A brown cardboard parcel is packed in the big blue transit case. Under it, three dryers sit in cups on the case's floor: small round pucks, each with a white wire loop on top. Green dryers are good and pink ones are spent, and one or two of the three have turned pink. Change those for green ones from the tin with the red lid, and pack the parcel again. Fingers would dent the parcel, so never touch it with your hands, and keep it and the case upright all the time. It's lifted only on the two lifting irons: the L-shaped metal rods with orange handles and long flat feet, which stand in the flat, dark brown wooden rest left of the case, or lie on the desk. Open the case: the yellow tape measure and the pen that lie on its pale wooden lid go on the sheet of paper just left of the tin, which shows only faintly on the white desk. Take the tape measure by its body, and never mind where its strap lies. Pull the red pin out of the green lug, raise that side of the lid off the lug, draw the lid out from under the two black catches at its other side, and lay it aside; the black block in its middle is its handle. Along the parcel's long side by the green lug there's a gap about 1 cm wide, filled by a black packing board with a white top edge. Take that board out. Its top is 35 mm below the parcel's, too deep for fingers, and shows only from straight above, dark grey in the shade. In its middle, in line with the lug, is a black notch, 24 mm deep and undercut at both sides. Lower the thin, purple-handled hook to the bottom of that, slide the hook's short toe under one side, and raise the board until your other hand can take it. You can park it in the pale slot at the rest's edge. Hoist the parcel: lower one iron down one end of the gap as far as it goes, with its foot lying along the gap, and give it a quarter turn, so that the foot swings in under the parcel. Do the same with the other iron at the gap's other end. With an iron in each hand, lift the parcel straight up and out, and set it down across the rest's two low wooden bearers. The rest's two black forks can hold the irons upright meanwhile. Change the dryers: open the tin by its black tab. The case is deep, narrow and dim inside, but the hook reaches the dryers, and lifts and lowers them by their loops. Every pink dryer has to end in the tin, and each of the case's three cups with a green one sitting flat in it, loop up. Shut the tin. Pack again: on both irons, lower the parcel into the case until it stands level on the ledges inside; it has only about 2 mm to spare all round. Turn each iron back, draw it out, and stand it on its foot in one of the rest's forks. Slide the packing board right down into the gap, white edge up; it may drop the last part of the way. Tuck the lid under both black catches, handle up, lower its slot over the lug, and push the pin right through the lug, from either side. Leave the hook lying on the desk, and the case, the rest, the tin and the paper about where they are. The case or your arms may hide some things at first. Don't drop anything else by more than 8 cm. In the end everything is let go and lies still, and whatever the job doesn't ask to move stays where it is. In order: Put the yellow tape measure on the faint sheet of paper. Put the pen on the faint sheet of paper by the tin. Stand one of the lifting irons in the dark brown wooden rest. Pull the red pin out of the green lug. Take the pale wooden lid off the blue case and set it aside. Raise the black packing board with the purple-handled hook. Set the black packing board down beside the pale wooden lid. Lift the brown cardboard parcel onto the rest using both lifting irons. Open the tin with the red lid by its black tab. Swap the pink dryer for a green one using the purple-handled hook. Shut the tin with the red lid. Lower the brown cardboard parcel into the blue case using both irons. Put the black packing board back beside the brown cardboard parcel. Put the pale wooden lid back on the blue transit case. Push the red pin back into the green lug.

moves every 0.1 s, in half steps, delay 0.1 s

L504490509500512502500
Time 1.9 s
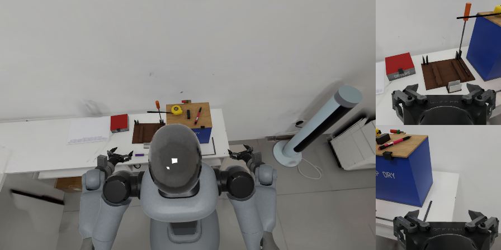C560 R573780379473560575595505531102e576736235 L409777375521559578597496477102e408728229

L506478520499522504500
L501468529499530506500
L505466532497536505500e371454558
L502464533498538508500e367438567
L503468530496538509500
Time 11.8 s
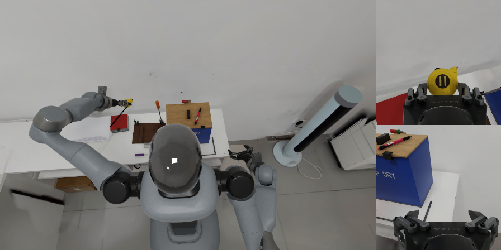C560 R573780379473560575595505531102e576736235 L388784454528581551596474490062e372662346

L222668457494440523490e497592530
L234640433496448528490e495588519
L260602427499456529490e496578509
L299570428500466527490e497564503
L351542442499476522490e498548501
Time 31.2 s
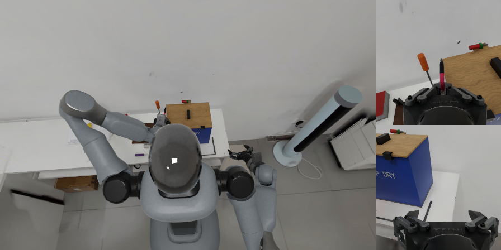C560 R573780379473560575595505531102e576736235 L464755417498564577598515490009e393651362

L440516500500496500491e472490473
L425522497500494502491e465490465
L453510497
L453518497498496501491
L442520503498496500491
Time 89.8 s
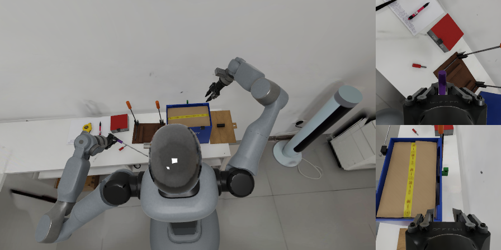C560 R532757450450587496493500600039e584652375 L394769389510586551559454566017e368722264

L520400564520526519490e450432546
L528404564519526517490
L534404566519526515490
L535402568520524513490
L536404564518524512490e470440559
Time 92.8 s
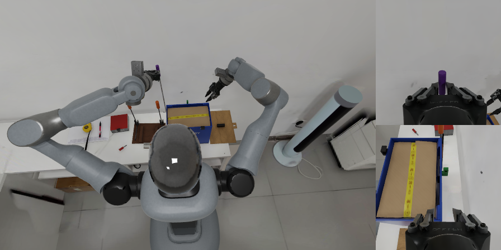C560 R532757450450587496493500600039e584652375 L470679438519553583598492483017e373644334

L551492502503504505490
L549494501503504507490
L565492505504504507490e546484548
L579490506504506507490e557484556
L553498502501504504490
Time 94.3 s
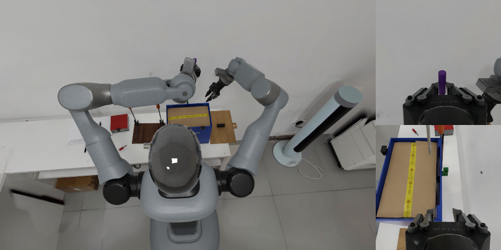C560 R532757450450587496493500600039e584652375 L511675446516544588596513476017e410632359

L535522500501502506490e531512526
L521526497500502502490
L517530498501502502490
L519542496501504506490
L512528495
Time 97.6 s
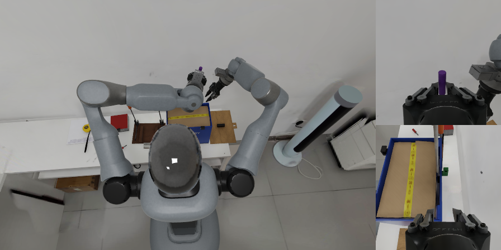C560 R532757450450587496493500600039e584652375 L518692447516543589595518474017e418637367

L500522502
L500524502
L500526500
L500524500
L500522500
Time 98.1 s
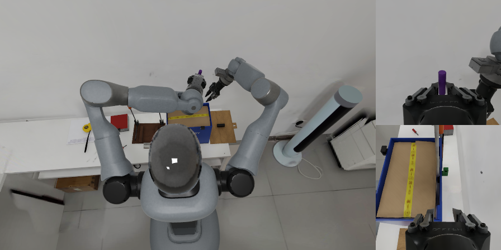C560 R532757450450587496493500600039e584652375 L518697447516543589595518475017e419639368

L500518500
L500514500
L502512500
L502512500
L500512500
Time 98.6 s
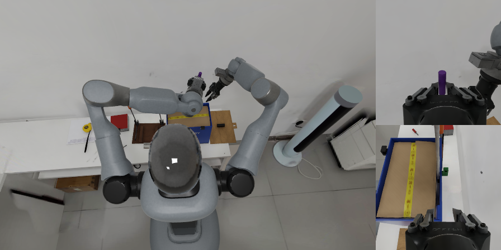C560 R532757450450587496493500600039e584652375 L518701447515543589595518475017e419641369

L500512500
L500508500
hold
hold
hold
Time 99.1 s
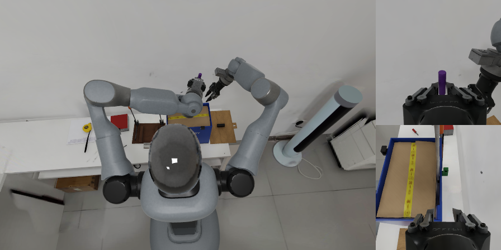C560 R532757450450587496493500600039e584652375 L518702447515543589595518475017e420641370

L502504500
L504506501
L504512499
L506514501
L494512501499500496490
L481506502500500492490
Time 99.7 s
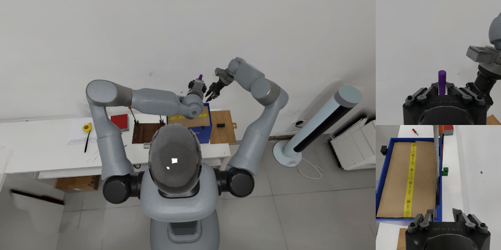C560 R532757450450587496493500600039e584652375 L519705447516543589595517474017e419643370

L471504499500498490490
L472506497500500490490
L472506497500500490490
L468508497500500490490
L470508495500500490490
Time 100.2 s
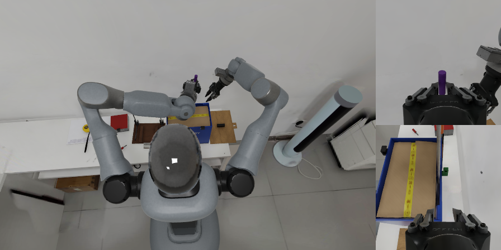C560 R532757450450587496493500600039e585652375 L512706447520541589596508475017e410646369

L468510497500500490490
L472510496500500490490
L470510497498500489490
L478506497499496494490
L482502500500490498490
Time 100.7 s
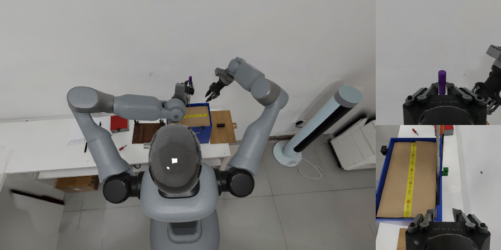C560 R532757450450587496493500600039e585652375 L504707447522539590597500476017e403649367

L490502498500490500490
L490500500500488500490
L491498502500488500490
L491498502500490500490
L493490503500494500490
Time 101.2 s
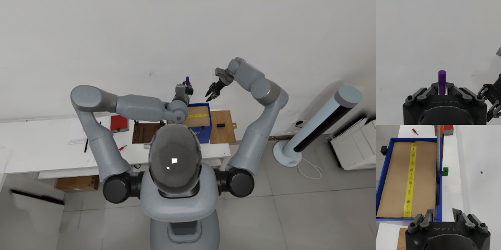C560 R532757450450587496493500600039e585652375 L501708446513539591599500486017e405648368

L498484501e507472487
L499476504e506468483
L499474504
L499474504
L500468502
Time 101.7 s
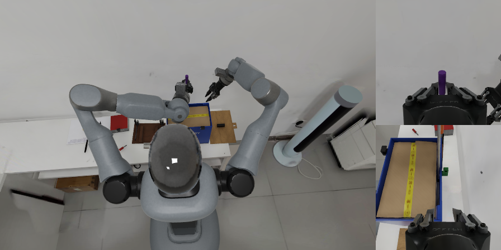C560 R532757450450587496493500600039e585652375 L501704446512539591599501487017e406643366

L499462504
L499464504e500474482
L499464504e501472480
L499464504
L500468502
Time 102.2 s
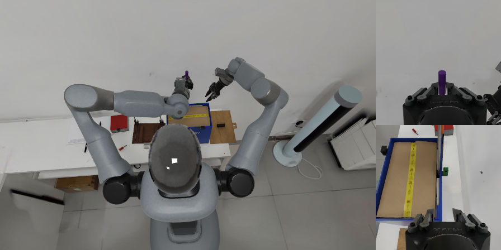C560 R532757450450587496493500600039e585652375 L501696447512539591599501487017e406639363

L501464502
L500466502
L500466502
L500468500
L500468500e499482485
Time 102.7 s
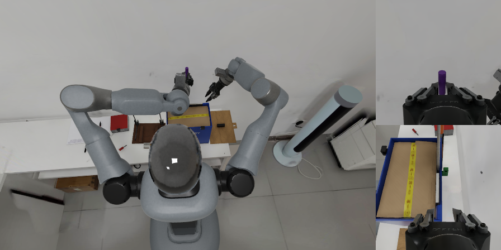C560 R532757450450587496493500600039e585652375 L501690447512539591599501487017e405636360

L500472502e499484485
L498476501
L500488500
L500492500
L500496502
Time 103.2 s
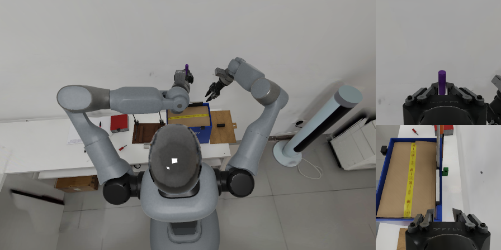C560 R532757450450587496493500600039e585652375 L501686446512539591599501487017e405634358

L500496502
L500496502
L500496502
L500496502
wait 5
R492502490500500510500
R485504478497500522500
R468510478496500518489
R456510486498500508489
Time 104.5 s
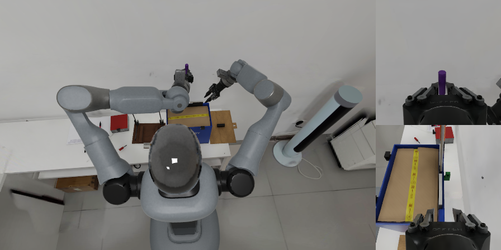C560 R529758447442581495493501600036e587654375 L501686447512539591599500487017e405634358

R455504491501498502492
R465506494
R470506497
R474506498
R478508497
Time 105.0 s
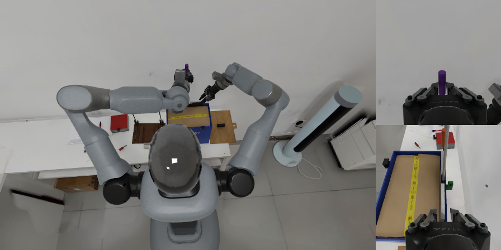C560 R521759446441581496492500600028e586654376 L501686447512539591599500487017e405634358

R482508498
R484506496
R486506499
R486506499
R484506498
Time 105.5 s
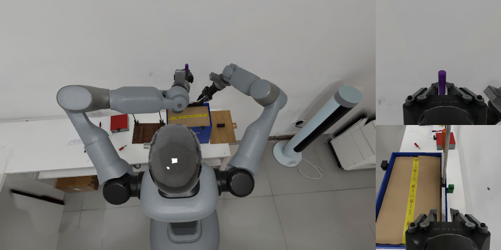C560 R518761446441581495492500600028e585655377 L501686447512539591599500487017e405634358

R488506499
R490504498498500500472e503508503
R494502499498500500472
R498498501500500502482
R501500502500502500493
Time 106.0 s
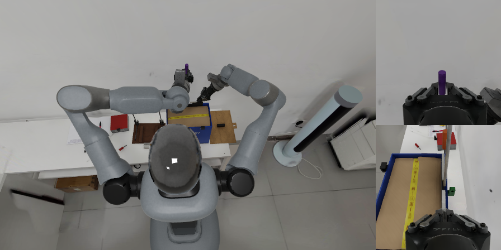C560 R516761446441581495492501600007e584656377 L501685447512539591599500487017e405634358

R501500502500500500493
R500500502500500500493
hold
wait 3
L500502498500506500490
L501504496500512500490
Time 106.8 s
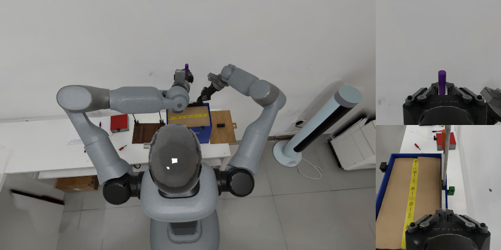C560 R516761446441581495493501600007e585656377 L501685447514539591599500485017e403635358

L499508496500516500490
L499512496500518500490
L503512497500510500490
L509510498
L517506498
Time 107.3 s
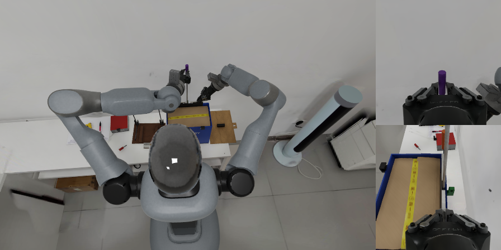C560 R516761446441581495493501600007e585656377 L502686446523538589597500475017e398637356

L516502502
L516502502
L516502502
L510492500
L504482499
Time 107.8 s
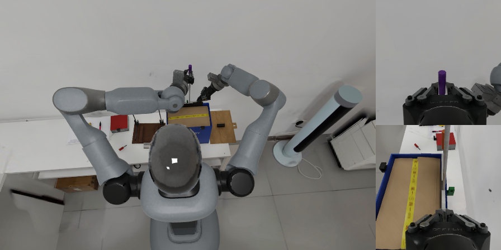C560 R516761446441581495493501600007e585656377 L505686446523538589597500475017e401636357

L502474500
L500476500
L500474500
L498470500
L494450501499502504490
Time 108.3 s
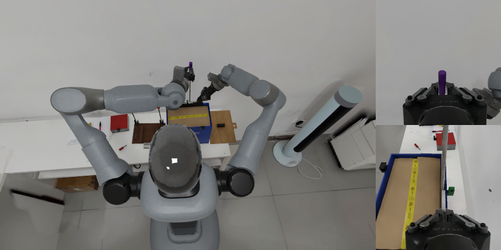C560 R516761446441581495493501600007e585656377 L506680446524538589597500475017e400634355

L488434499499502506490
L486446499500504508490
L487474495500506510490e484502490
L482502488496508516490e479510493
L479512483496510518490
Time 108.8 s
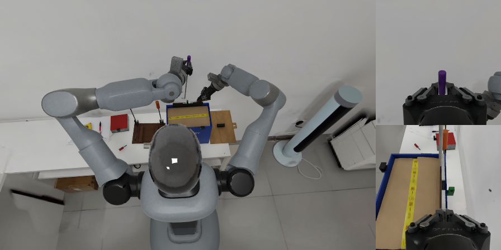C560 R516761446441581495493501600007e585656377 L502671444524543587595509470017e397633351

L475532476494514523490
L469550468494516527490
L476544478495510519490
R500488500 L478546478496510518490
R500476500 L476556472495512521490
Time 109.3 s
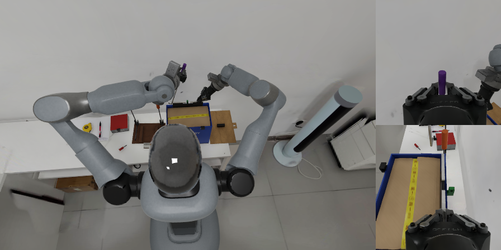C560 R516761446441581495493501600007e585655377 L496680439525551583587525458017e391634347

R498470501502500499493 L470562470493512521490e487486470
R498468500 L474562469493514519490e491480467
R498464500 L470562472495512521490
R500462502500500498493 L470570470493512521490
R500474502 L483548477495508513490
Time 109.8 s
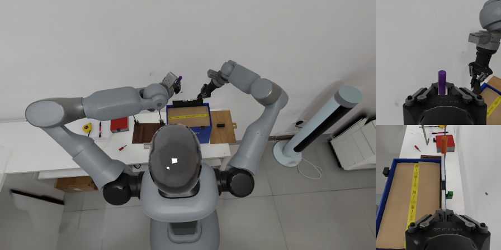C560 R516753446443582496493500600007e585651375 L490695431524559577576538447017e387632342

R498468501 L480548479495506511490e504474472
R498456501 L475558474494510515490e508466465
R498446501 L468568470493512519490
R498462501 L478548478495508511490
R498462501 L481546477494506509490e509478478
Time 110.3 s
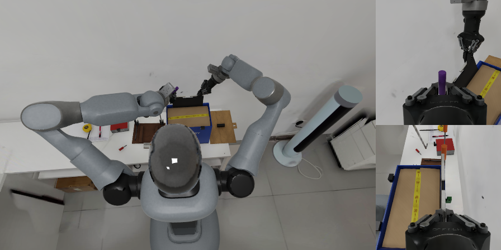C560 R516744446443582496493500600007e585647373 L484707426523565573567543440017e387630337

R500452502 L476558472493508513490e517468473
R499442504 L468566470492510517490
R499460504 L478548478493508511490
R498460501e509492490 L478546478494506507490e515476481
R498452501e509490490 L473556473491508510490e522468476
